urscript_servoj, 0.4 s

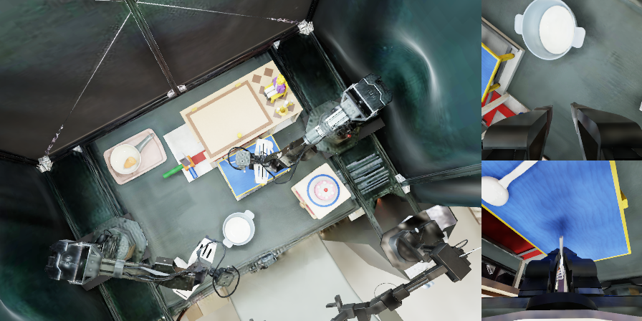R joints 6 -7 38 -34 39 61, 31 -102 122, 31 42 -85, -85 53 -5, 1. L joints -39 -5 14 20 76 12, -152 158 211, 20 -28 -94, -53 77 -34, 17. Camera -109 9 1459, 12 -7 -99, -48 -88 0
servoj([0.1035, -0.1259, 0.6706, -0.5977, 0.6824, 1.0705]) # right
rq_move(252) # right
servoj([-0.6800, -0.0858, 0.2517, 0.3471, 1.3273, 0.2062]) # left
rq_move(186) # left

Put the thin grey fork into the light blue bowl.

servoj([0.1111, -0.1415, 0.6635, -0.6044, 0.6819, 1.0854]) # right
rq_move(255) # right
rq_move(184) # left
